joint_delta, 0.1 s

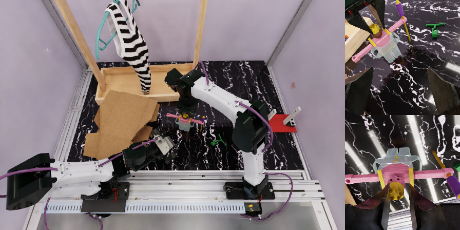R joints 42 117 107 -73 14 60, 309 -41 131, 24 -9 -97, -35 -94 0, 28. L joints -67 62 13 40 -14 13, 181 21 141, 60 -78 -16, -79 -55 -26, 88. Camera -118 7 853, 51 2 -86, 0 -100 -2

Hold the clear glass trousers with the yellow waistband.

R500506570438503501481
